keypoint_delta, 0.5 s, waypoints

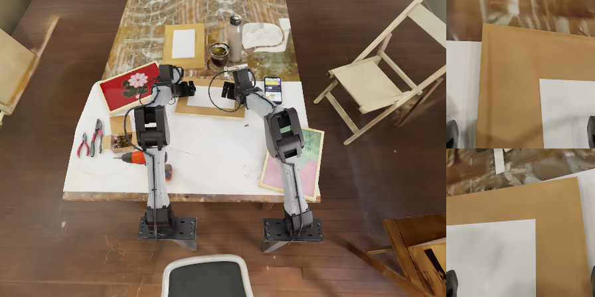R 40 858 739, -16 69 71, 96 28 -5, 97. L -204 902 791, 26 73 63, 96 -25 -10, 95. Camera 933, -2 89 46, 100 2 0

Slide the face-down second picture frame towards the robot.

R505542499507512500517506485 L500500500504499500496501500
